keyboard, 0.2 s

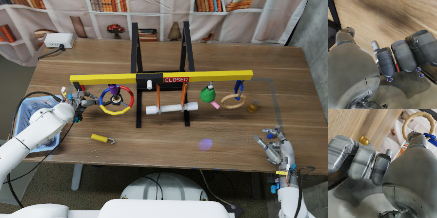R 368 839 365, -64 30 70, -76 -33 -55, 45, tips -60 -133 237, -57 -186 236, -27 -142 137, -6 -144 132, 16 -145 128. L -285 923 560, 65 74 16, -67 47 58, 44, tips -52 143 228, -51 198 229, -21 153 128, -1 156 123, 20 157 118. Camera 1015, 0 87 50, 100 0 0

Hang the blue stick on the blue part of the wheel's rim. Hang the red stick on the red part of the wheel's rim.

R> d13 f6 s2 i1 q2 l8 z3 L> a7 f4 w7 i4 e3 j6 x1
